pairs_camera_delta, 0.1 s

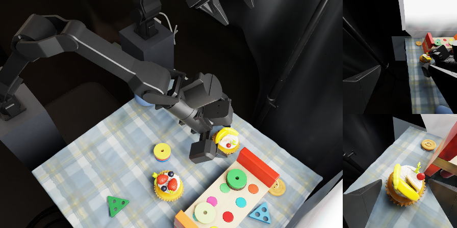R 134 65 727, 70 52 49, -21 80 -56, 85. L 150 -233 656, 51 83 23, -73 56 -38, 86. Camera 673, 0 -57 -82

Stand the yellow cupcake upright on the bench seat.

R: position x=+2 y=+2 z=+2 rotation rx=-0.1 ry=+0.0 rz=+0.1 grip=-34 | L: position x=+0 y=+0 z=+0 rotation rx=+0.0 ry=+0.1 rz=+0.0 grip=+1
